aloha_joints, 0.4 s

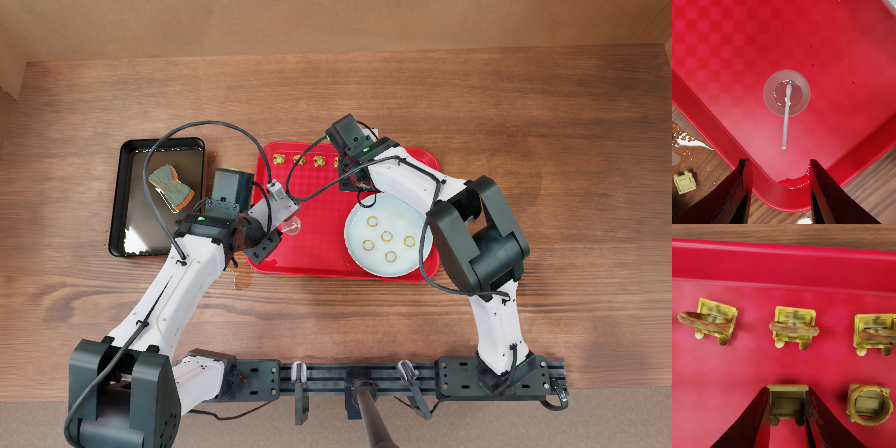R joints 33 127 87 -35 9 32, 413 -19 27, 32 1 -95, -2 -100 -2, 20. L joints -12 78 45 -36 8 35, 274 166 99, 30 -22 -93, -73 -68 -7, 35. Camera 15 30 928, 31 1 -95, -2 -100 -1
[-0.207, 1.368, 0.779, -0.634, 0.147, 0.603, 0.37, 0.581, 2.211, 1.525, -0.605, 0.162, 0.558, 0.21]

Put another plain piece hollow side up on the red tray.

[-0.207, 1.368, 0.779, -0.634, 0.147, 0.603, 0.37, 0.596, 2.215, 1.498, -0.585, 0.202, 0.581, 0.11]
